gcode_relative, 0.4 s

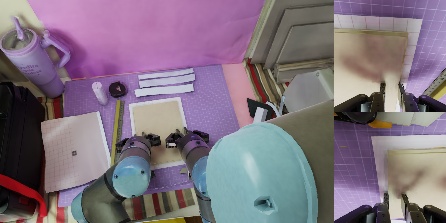R 452 -80 20, 66 10 -74, -7 100 7, 22. L 448 59 21, 61 -1 -80, -8 99 -7, 22. Camera 149 2 779, 45 -5 -89, -10 -100 0

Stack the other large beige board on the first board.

T1 G91 G1 X1.0 Y-5.8 Z10.3 A0.1 B0.1 C0.0 S24.8
T2 G91 G1 X-1.2 Y7.2 Z11.1 A-0.5 B0.0 C-0.2 S26.0
